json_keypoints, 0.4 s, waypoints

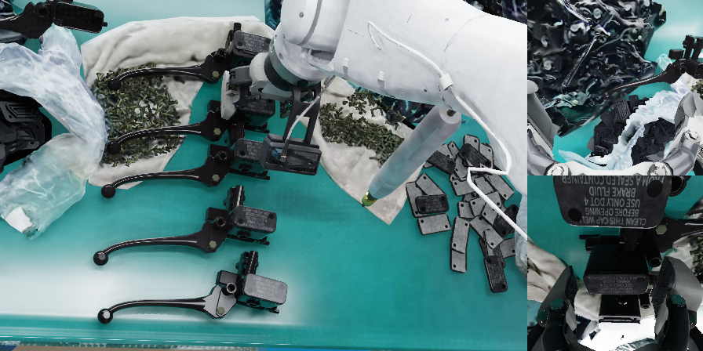R 508 -164 59, 0 0 -100, 13 99 0, 78. L 556 240 226, 79 -14 -59, -17 -99 0, 120. Camera 152 186 858, 28 -39 -88, -13 -92 36
{"right": {"points": [507.4, -164.0, 178.6, 501.0, -212.4, 58.6, 514.1, -115.6, 58.6]}, "left": {"points": [460.9, 256.1, 297.6, 544.2, 170.6, 226.5, 567.9, 308.8, 226.2]}}

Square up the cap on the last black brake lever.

{"right": {"points": [506.6, -163.2, 210.4, 503.5, -212.7, 90.6, 516.7, -115.1, 90.4]}}
